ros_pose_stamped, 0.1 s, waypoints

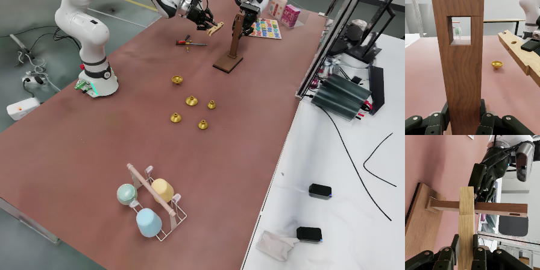R 377 51 217, 86 32 -40, 38 14 91, 22. L 500 123 165, -11 -94 -31, -99 12 0, 42. Camera 848 -1136 859, -22 56 -80, 89 45 7
right_pose: {position: {x: 0.3767, y: 0.0510, z: 0.2168}, orientation: {x: 0.479, y: 0.687, z: 0.450, w: 0.310}}
right_gripper: {position: 0.0222}
left_pose: {position: {x: 0.4996, y: 0.1230, z: 0.1653}, orientation: {x: 0.538, y: -0.605, z: 0.389, w: 0.440}}
left_gripper: {position: 0.0416}

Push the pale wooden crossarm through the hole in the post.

right_pose: {position: {x: 0.4321, y: 0.0027, z: 0.2521}, orientation: {x: 0.455, y: 0.610, z: 0.520, w: 0.388}}
right_gripper: {position: 0.0000}
left_pose: {position: {x: 0.4996, y: 0.1233, z: 0.1661}, orientation: {x: 0.536, y: -0.604, z: 0.390, w: 0.442}}
left_gripper: {position: 0.0011}
